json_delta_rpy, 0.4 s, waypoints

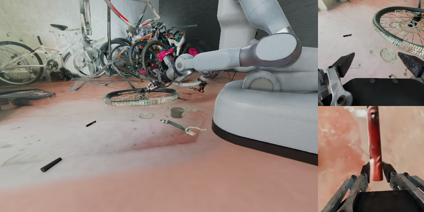R 339 -775 22, 23 -34 -91, -55 -82 17, 30. L 421 219 231, 80 -11 -58, -14 -99 -1, 101. Camera -68 963 457, 46 -82 -34, -87 -49 0

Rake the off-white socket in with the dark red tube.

{"right": {"position": {"x": 17.1, "y": 21.0, "z": -0.9}, "rotation": {"roll": 0.0, "pitch": 0.3, "yaw": 15.1}, "grip": 0.00}}
